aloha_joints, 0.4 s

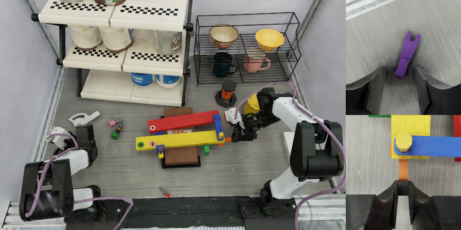R joints -1 90 56 -61 -44 -96, 245 -210 80, -4 71 -71, 100 7 1, 14. L joints 5 73 16 4 -46 -45, 221 431 19, 34 75 -57, 91 -41 1, 46. Camera -193 21 953, 53 0 -85, -2 -100 -1
[0.083, 1.271, 0.276, 0.064, -0.808, -0.784, 0.45, -0.014, 1.563, 0.973, -1.056, -0.773, -1.682, 0.14]

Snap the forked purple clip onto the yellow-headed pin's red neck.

[0.084, 1.272, 0.276, 0.067, -0.806, -0.785, 0.36, -0.014, 1.563, 0.973, -1.056, -0.773, -1.682, 0.01]
